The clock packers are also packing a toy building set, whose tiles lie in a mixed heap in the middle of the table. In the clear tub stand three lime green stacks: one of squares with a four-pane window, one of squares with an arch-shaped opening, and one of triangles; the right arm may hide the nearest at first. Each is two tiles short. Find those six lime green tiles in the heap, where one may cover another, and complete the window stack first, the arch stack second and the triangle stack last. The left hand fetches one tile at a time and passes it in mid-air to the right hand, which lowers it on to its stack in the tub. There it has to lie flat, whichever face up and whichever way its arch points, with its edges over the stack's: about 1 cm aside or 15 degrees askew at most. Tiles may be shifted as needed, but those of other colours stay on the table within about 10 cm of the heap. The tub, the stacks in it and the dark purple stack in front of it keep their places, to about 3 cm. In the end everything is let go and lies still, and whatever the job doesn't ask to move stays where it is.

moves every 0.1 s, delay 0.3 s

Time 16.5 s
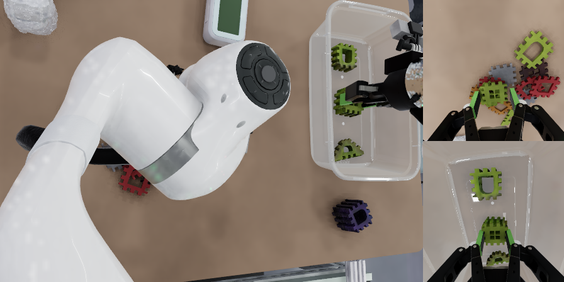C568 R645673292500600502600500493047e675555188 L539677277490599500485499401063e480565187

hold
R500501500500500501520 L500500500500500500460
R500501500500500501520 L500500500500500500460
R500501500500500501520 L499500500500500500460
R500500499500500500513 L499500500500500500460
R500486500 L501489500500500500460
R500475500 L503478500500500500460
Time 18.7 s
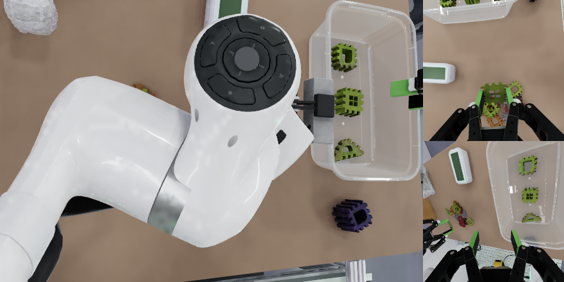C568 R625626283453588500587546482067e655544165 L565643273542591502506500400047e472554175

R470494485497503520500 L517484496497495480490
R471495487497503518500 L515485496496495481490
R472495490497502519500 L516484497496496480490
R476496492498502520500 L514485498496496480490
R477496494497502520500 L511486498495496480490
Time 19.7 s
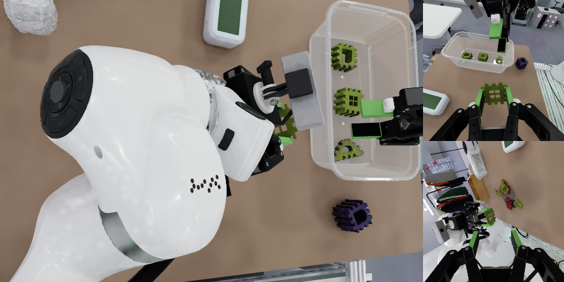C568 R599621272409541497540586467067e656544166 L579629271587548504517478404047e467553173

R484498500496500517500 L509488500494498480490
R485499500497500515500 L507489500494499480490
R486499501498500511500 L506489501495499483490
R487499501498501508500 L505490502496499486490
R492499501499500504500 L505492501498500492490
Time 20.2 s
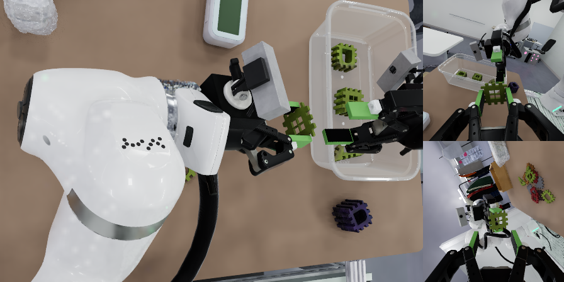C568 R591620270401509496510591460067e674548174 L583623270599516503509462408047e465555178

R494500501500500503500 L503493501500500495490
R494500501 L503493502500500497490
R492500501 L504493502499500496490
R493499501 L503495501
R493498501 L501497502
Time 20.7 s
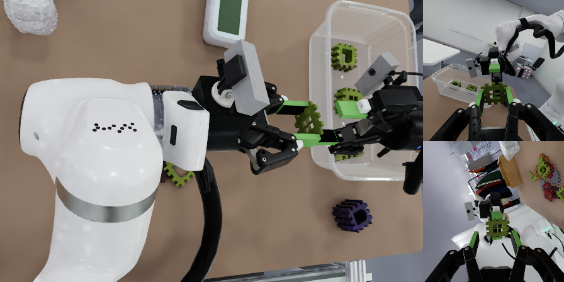C568 R586620270400501496502591458067e680551178 L584621270600502503504458409047e464557182

R494499501 L501497502
R496500501 L501497501
L501497501
L501497501
L500498501
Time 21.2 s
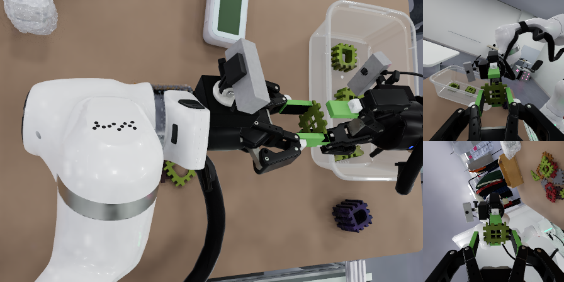C568 R583620270400501496503591458067e680552179 L585620270600501503503457410047e464557182

hold
hold
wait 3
R500500500500500501460
R500500500500500501460
R500500500500500501460
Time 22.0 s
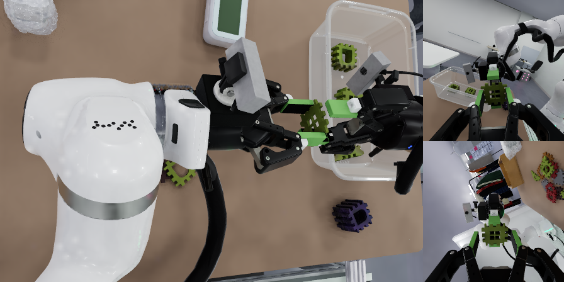C568 R583620270400501496502591458067e681552179 L585619271600500503503457410047e464557182

R500500500500500500460
R500500499500500500460
R500500499500500500460
R500500500500500500460 L501500500500500500516
L501500500500500500516
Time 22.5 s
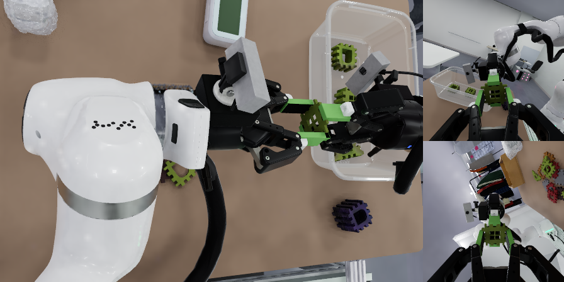C568 R583620271400500496501591458047e681552180 L585619271600500503503457410047e464557182

R512500500 L489500500500500500516
R524500500 L478501500500500501510
R535500501500500498490 L469506496500500502500
R536501503500500496490 L472510492500500504500
R534501504501499495490 L475512491499500504500
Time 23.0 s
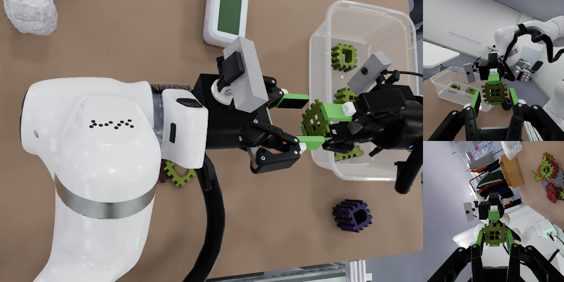C568 R587620271400500497501591458047e682552179 L581620271600500504503458410063e463556181

R520500502 L484506495
R522502505500499496490 L486511494499501505500
R526505509501500492490 L487518491499501509500
R532503512502500491490 L485520490499500510500
R531503511502499489490 L487519489499500512500
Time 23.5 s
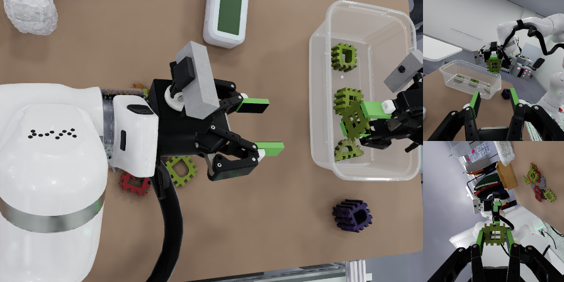C568 R602621273400507496507591459047e685552176 L570624269600505504506457410063e461553176

R529507512503499486490 L489523489498500515500
R524504513502499487490 L492518491498500513500
R524505512502499487490 L492518492498500513500
R528509513503499484490 L490523491498500517500
R523505511502499488490 L493516493498500513500
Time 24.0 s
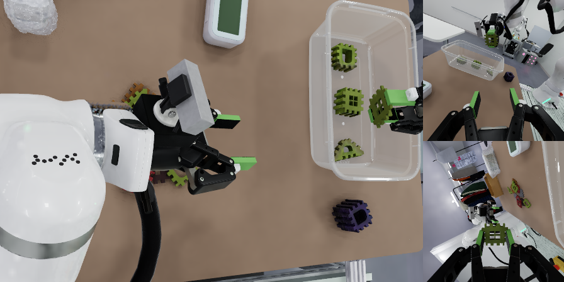C568 R617623280404528497527589465047e685552175 L565635263596527503515456411063e462551171

R519507509502498488490 L495513493498499513500
R523515511503498484490 L492520494498499517500
R528518515503499480490 L491523493498499522500
R524519511503498480490 L494519493498499521500
R518523509503497480490 L493520495498498521500
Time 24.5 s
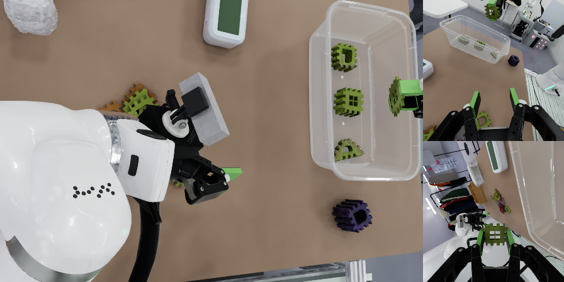C568 R629629286415552498551581471047e683551176 L561646260586551502527458413063e464549167

R516523507503497481490 L494519496498498521500
R514523506502497481490 L495517498498498521500
R513523505502498480490 L495516500498498520500
R509522504502497480490 L495516502498498520500
R507521502503497480490 L496515501499498521500
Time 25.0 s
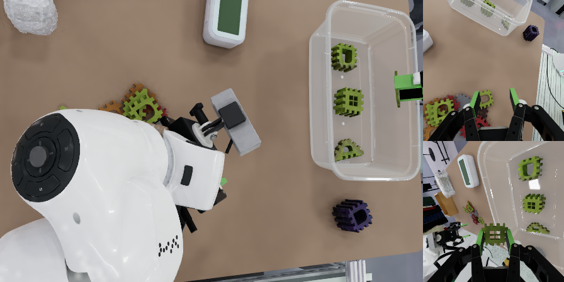C568 R639639291438579498577560480047e680551177 L559655256561579501543467416063e467549165

R507520502502497481490 L497513501499498521500
R507519502502497480490 L496511501499497521500
R506517502501497480490 L496510502499497521500
R505516502501497481490 L497510503500497521500
R504515501501497484490 L498509503500497519500
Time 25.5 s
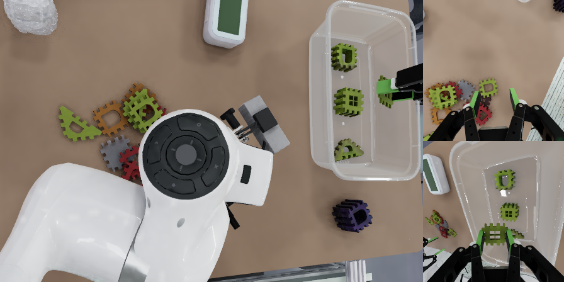C568 R643650292470596499595529488047e674550178 L557663256530595499555482419063e471552170

R504514502501498487490 L497508503500498516500
R503509502500499493490 L498504503501499510500
R502507502500500496490 L498503503501499507500
R503506502500500497490 L497503502501499506500
R502509501500499496490 L498504502500499506500
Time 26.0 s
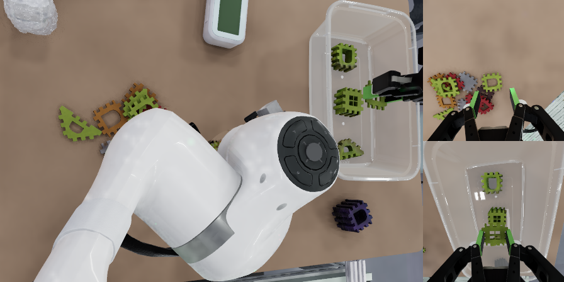C568 R643656292496600500600504494047e670550181 L557668256501600498561498421063e478557177

R501509501 L499504503500499504500
R502508502 L498504502
R502507502 L498504502501500502500
R501505502 L499501501
R501502501
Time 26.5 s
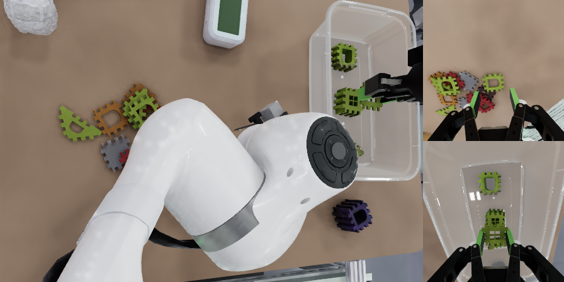C568 R644660292500600500600500495047e671551183 L556670256494600497562501422063e481559179

L499499502
L498499502
L499499501
hold
hold
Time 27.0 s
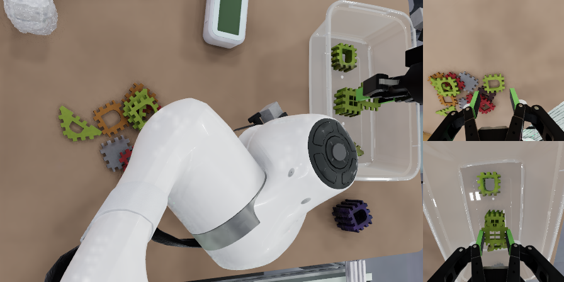C568 R645661292500600500600500495047e671552183 L556671256493600497562503421063e481560179

hold
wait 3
R500506500 L499505500
R500511500 L499511500
R499515501 L499515500
R500513501 L500514501
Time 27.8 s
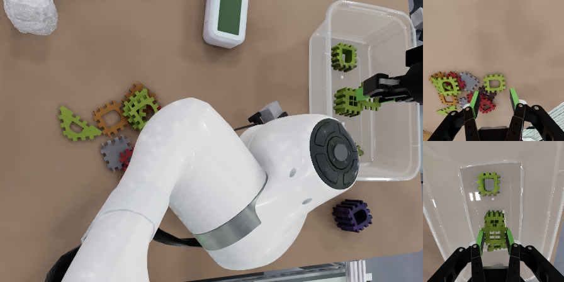C568 R645661292500600501600500494047e672552184 L556671256492600498562503421063e481560180

R500511501 L500511501
R500510500501501500490 L501509501
R500506500 L501507500
R500505500 L500506500
R500505500 L500507500
